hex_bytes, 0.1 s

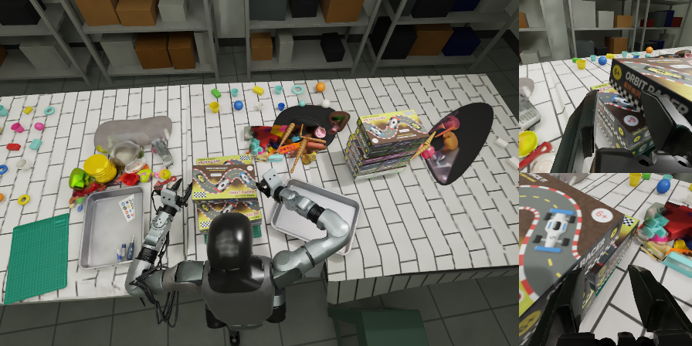R 15 943 502, -60 42 68, 75 0 67, 39. L -263 916 475, 38 -2 92, 92 2 -38, 39. Camera 1065, 1 87 49, 100 -1 0

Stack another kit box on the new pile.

84B8848BF8077F280E7EC8057788D77EF7F57EA809
